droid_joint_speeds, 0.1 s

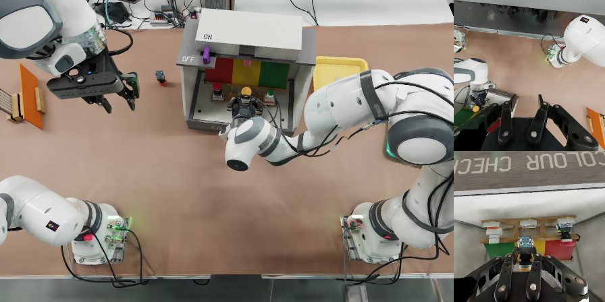R joints 36 28 30 -119 -101 105 -39, 462 -50 180, 93 -12 -34, 14 99 1, 35. L joints -30 -33 -8 -118 -10 79 133, 236 289 492, -18 -2 -98, -15 99 0, 52. Camera -88 16 1042, 35 1 -94, 0 -100 -1

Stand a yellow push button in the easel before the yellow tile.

[0.03, -0.01, -0.02, 0.00, 0.01, 0.02, 0.01, 1.00, 0.00, 0.00, 0.00, 0.00, 0.00, 0.00, 0.00, 0.39]
